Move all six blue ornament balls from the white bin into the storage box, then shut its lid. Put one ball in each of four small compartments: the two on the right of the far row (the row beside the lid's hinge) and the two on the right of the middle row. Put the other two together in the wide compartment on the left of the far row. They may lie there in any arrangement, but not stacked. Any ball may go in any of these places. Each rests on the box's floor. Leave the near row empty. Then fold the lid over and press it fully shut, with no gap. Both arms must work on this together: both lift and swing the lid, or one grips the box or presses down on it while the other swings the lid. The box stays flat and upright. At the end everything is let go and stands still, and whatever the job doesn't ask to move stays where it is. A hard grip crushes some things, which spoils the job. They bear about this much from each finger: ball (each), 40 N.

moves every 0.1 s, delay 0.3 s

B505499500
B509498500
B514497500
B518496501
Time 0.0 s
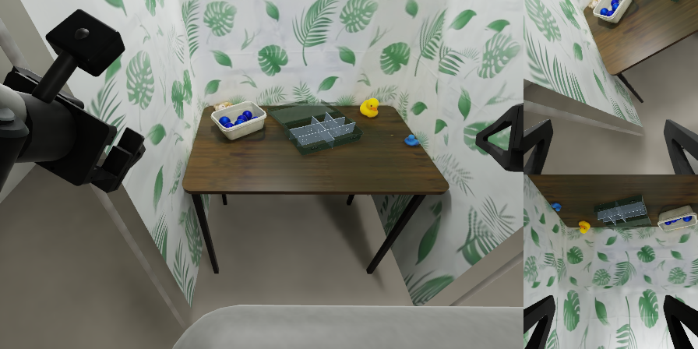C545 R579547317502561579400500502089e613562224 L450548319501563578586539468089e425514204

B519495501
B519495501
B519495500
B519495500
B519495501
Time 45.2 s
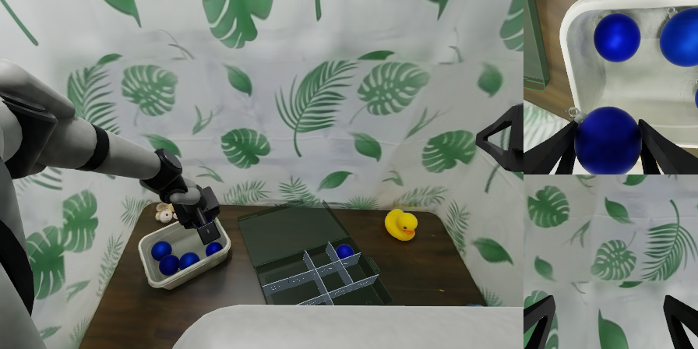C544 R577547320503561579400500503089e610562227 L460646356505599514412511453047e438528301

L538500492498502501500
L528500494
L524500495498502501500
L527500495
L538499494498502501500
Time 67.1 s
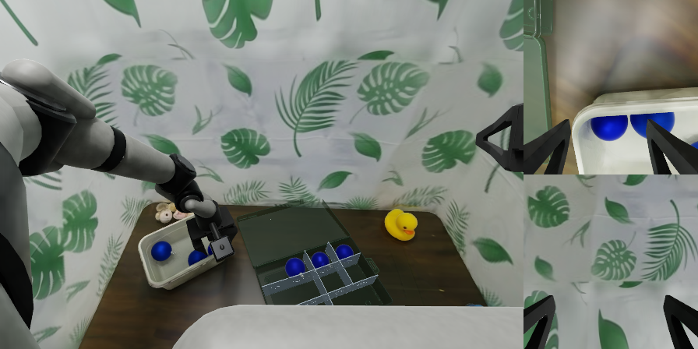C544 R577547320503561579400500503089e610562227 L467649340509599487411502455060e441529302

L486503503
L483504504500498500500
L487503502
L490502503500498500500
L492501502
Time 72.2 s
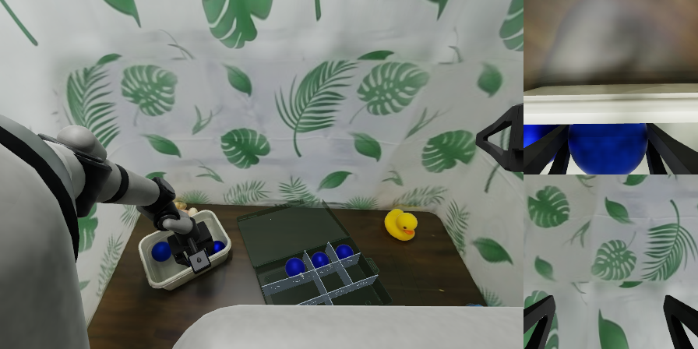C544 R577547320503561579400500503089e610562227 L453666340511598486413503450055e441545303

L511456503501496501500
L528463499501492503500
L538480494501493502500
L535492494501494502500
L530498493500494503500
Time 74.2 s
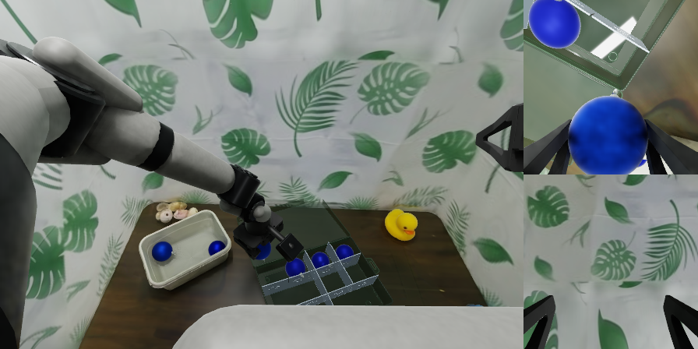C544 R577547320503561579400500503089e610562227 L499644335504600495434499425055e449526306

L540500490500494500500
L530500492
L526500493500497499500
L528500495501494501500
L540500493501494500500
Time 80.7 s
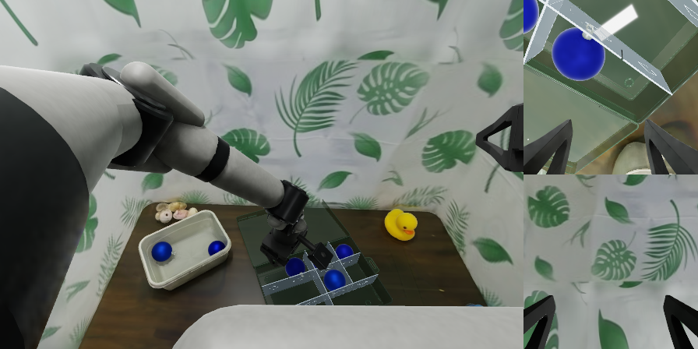C544 R577547320503561579400500503089e610562227 L508649333492600498441494420057e461532310

L469500506499502503500
L467500507498504503500
L458500508498505504500
L467499507499502503500
L470499506499502503500
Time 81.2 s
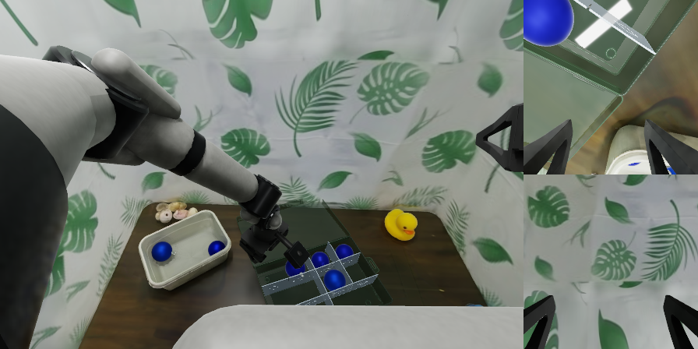C544 R577547320503561579400500503089e610562227 L495649335490599497435491424057e456528309

L467500506498504503500
L458500507499504504500e481499492
L467500506499502503500e482501493
L470500503498502502500
L468501503497505502500
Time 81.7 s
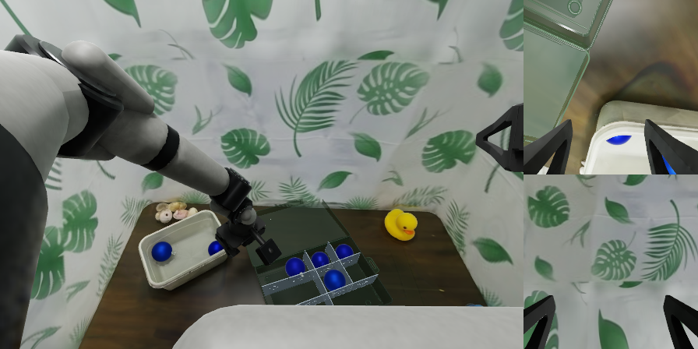C544 R577547320503561579400500503089e610562227 L480649339486599497430488430057e451526306

L459501507498504504500
L467501505499502504500
L472500503499503502500e487503494
L468500504498504502500e486504493
L456501504497503504500
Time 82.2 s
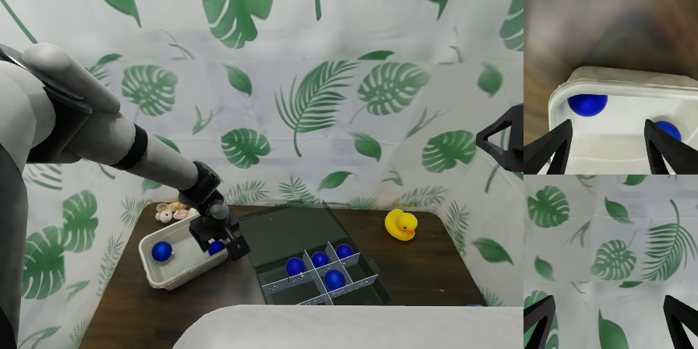C544 R577547320503561579400500503089e610562227 L465649342483598496426484434057e445525304

L467501502498502503500
L471501502498503503500
L468502503498504502500
L464502506499504503500
L475502502499502502500
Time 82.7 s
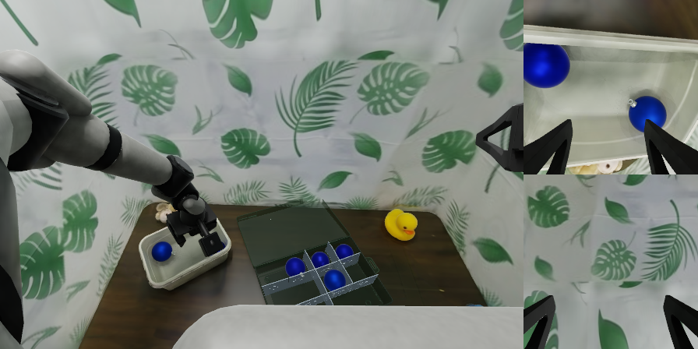C544 R577547320503561579400500503089e610562227 L450649345479598495423480440057e440526302

L482504500499502501500e493507497
L483504501e493508498
L479504501498501501500
L482503501
L489503501
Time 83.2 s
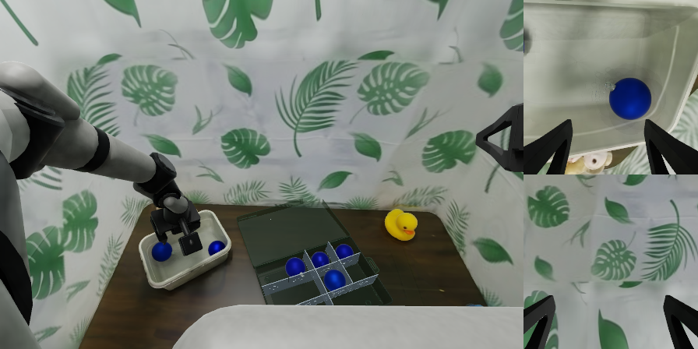C544 R577547320503561579400500503089e610562227 L438650347476597495419477446057e439529301

L495501501500501500500
L495502501
L494504501
L493506500
L495506500499501501500
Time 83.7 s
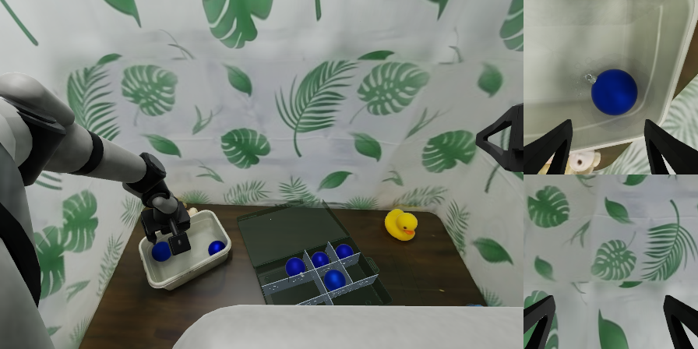C544 R577547320503561579400500503089e610562227 L432651347475597494419475447057e438531301

L498504501
L500502501
hold
hold
hold
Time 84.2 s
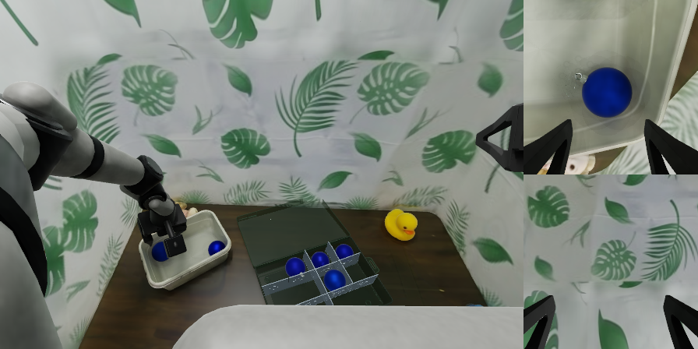C544 R577547320503561579400500503089e610562227 L429653347473596493419474447057e438533301

L499509500500500499507
L498517500500500499507
L498523497499501499500
L500523496
L501516498
L500513499
L499511500
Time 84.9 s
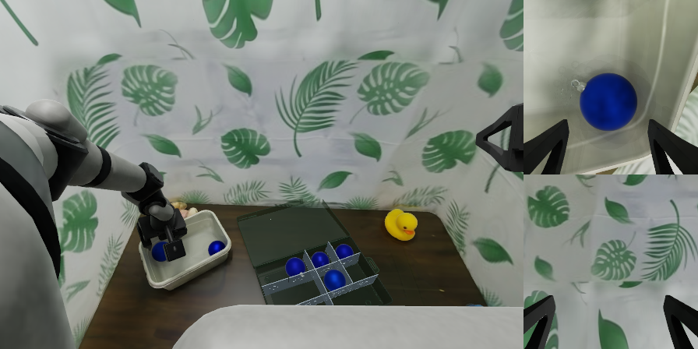C544 R577547320503561579400500503089e610562227 L428660347474596493419474448063e440538302

L498511499500500499500
L500510498
L499506499
L500505499
L500506500
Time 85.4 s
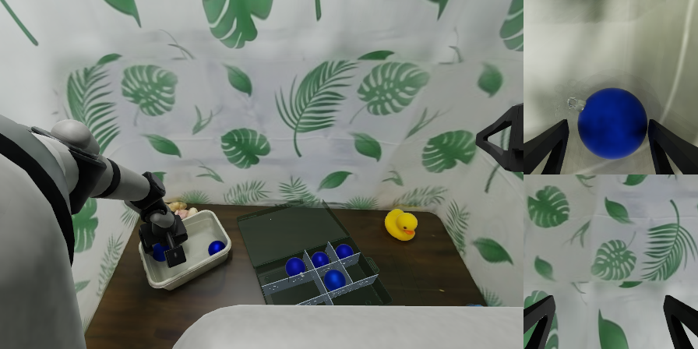C544 R577547320503561579400500503089e610562227 L427666347475597493418475448063e441544303

L499506500
L499505499
L499504499
L500502499500500500495
L500501500500500500495
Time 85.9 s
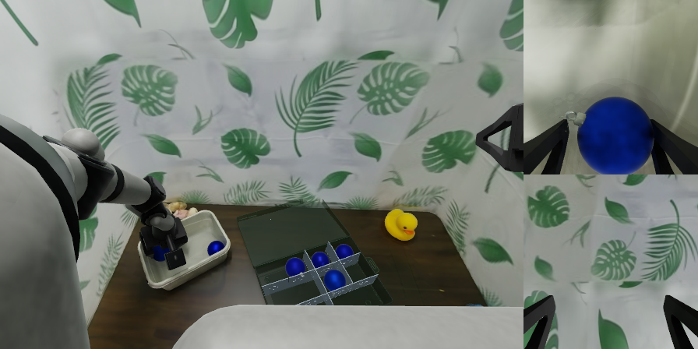C544 R577547320503561579400500503089e610562227 L427668347475597493418475448063e442547303

L500500500500500500491
L500500500500500500491
L500500500500500500491
L501500500500500500491
L500500500500500500495
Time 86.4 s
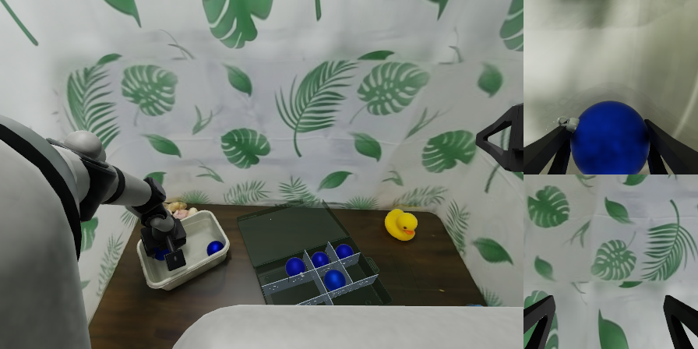C544 R577547320503561579400500503089e610562227 L426669347475597493418475448054e443548303

L500500500500500500495
L500500500500500500495
L500500500500500500506
hold
hold
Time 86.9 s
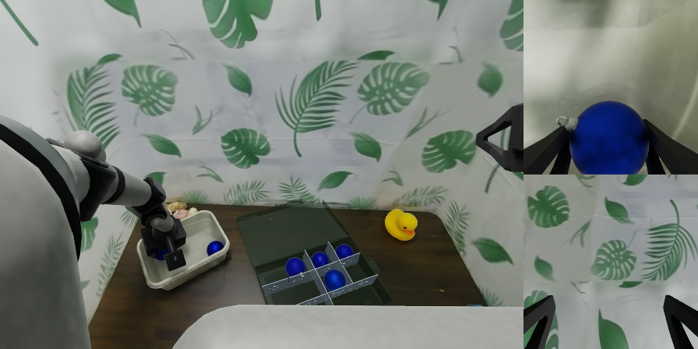C544 R577547320503561579400500503089e610562227 L426669347475597493418475448053e443548303

L500493502
L499487502
L501479503
L499473502
L504463502
L508455504
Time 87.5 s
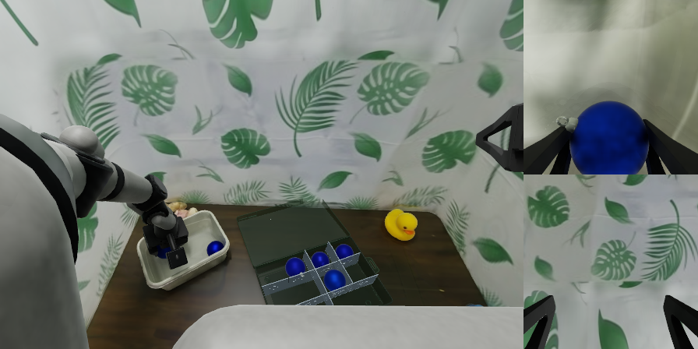C544 R577547320503561579400500503089e610562227 L428666347476597494417477449053e442545303

L521456505501496500500
L532462503502494500500
L537479497502495499500
L534492494501495499500
L529498493501495500500
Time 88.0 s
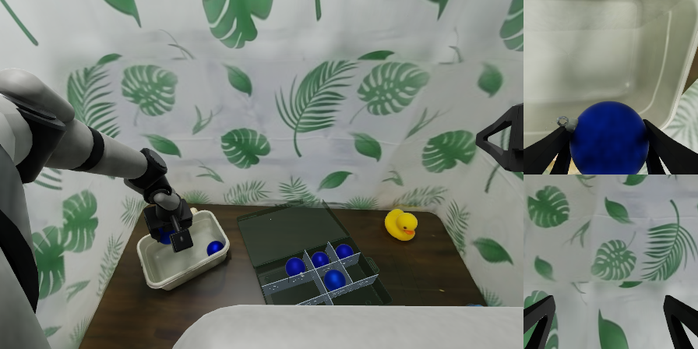C544 R577547320503561579400500503089e610562227 L437648348477597493418477447053e438529301

L518499495500497500500
L523498496500497500500
L528499496501495500500
L537499494501496499500
L525499496
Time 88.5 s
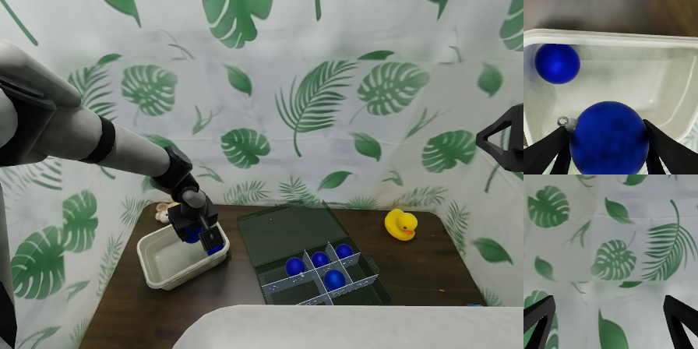C544 R577547320503561579400500503089e610562227 L452645346480598494422481441053e440524301

L523499497500497499500
L528499497501495499500
L538499493500495498500
L527500494
L523500495500497500500
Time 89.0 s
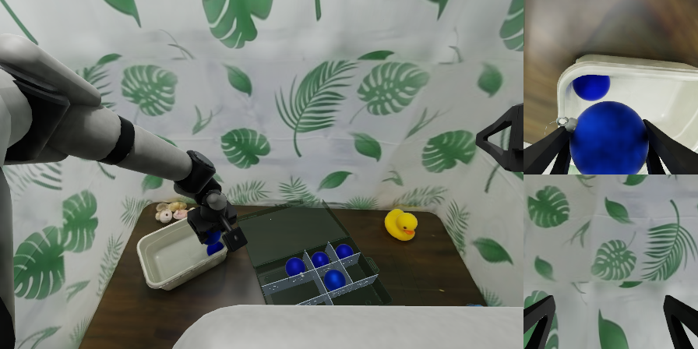C544 R577547320503561579400500503089e610562227 L464644345482598496425483436053e442524302

L527501494500495500500
L538501490499496498500
L527501493499497499500
L523501494499497500500
L528501493500495499500
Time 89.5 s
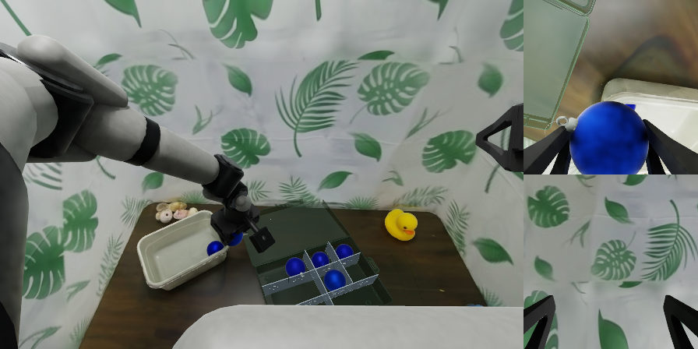C544 R577547320503561579400500503089e610562227 L481644343485599497429487431053e446525305

L539500491500495498500
L527501492
L525501493499498499500
L528501494500495499500
L539500492500495498500
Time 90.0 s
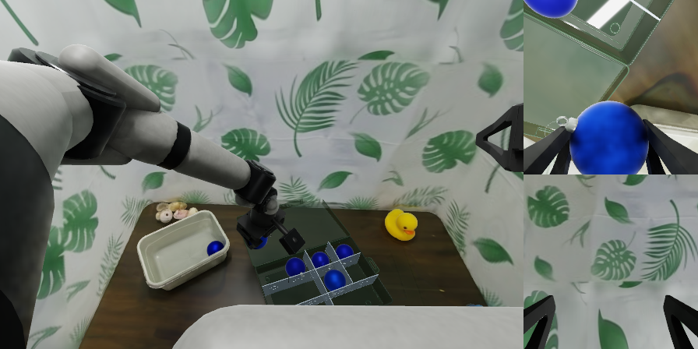C544 R577547320503561579400500503089e610562227 L496644341488599498433490426053e452528308

L526501492499498498500
L525501492499498498500
L529501494499495499500
L539500493500495498500
L526500494500497499500
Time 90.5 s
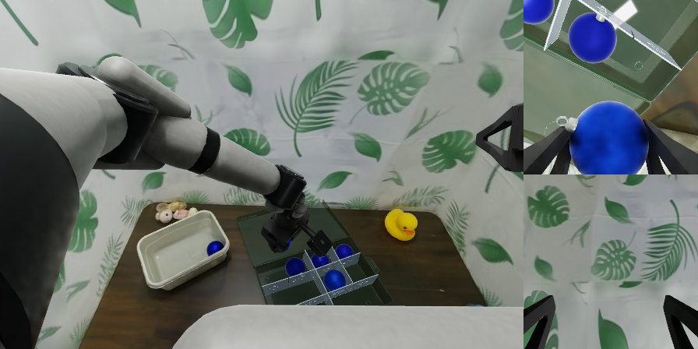C544 R577547320503561579400500503089e610562227 L509644339490600499437493423053e458532310

L522502493499497499500
L526502496500494499500
L537501494500495498500
L527500493499498498500
L524500495500497499500
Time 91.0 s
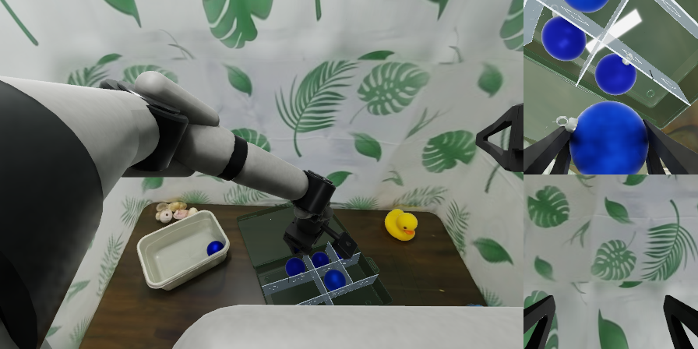C544 R577547320503561579400500503089e610562227 L523644337493600499442495419053e465537312

L527501496500494499500
L539501492500495498500
L527500492499498498500e521505499
L525502494499497498500e520505498
L526503499501495499500
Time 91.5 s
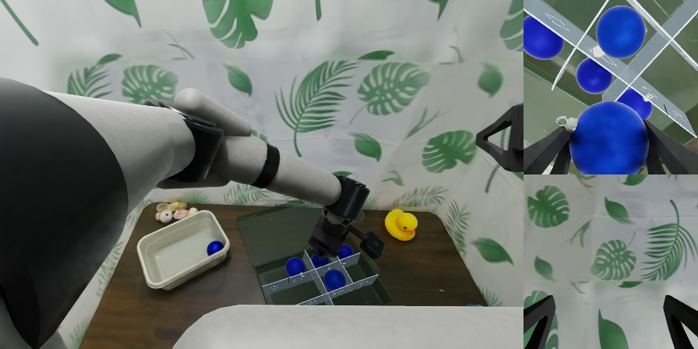C544 R577547320503561579400500503089e610562227 L538644335495600500447498415053e475542312

L530504495501496498500
L524501492
L516504497500498499500
L512506501500496500500
L513506499
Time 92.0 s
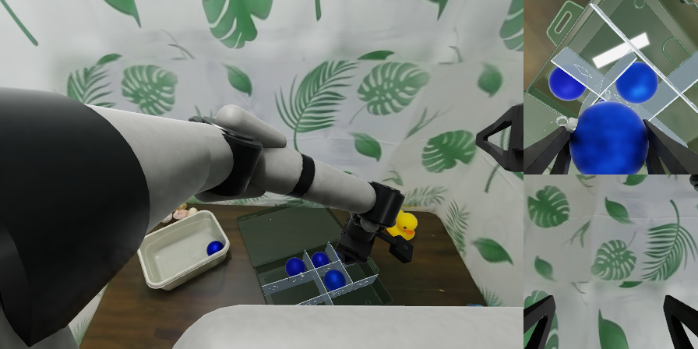C544 R577547320503561579400500503089e610562227 L552645332499600500451499413053e485546311

L514504497
L510503498500499499500
L504503499
L501504500
L502506502
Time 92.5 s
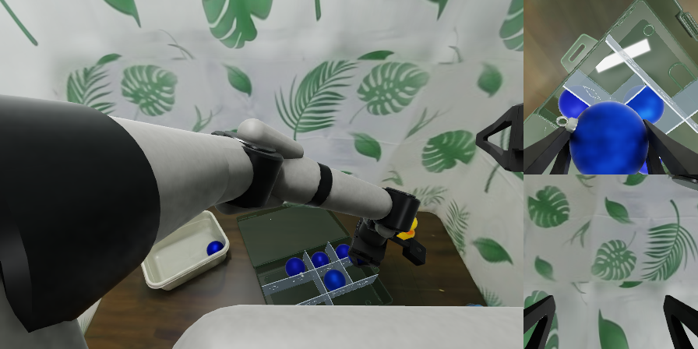C544 R577547320503561579400500503089e610562227 L558647332500600500454500411053e491549309

L503507501
L504507499
L503505499
L502503500
hold
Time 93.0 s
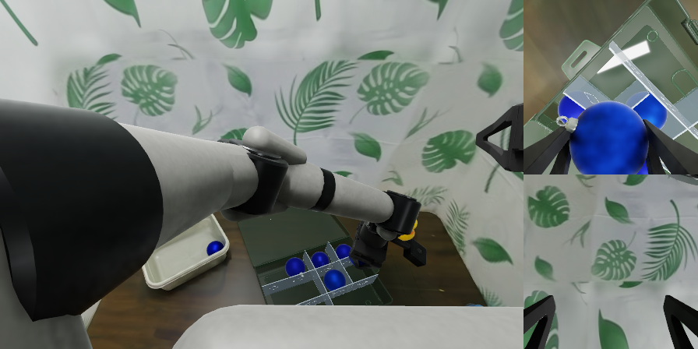C544 R577547320503561579400500503089e610562227 L559649332500600500455500410053e492551309

hold
hold
L500508500
L500515499501499500500
L500520498
L502520498
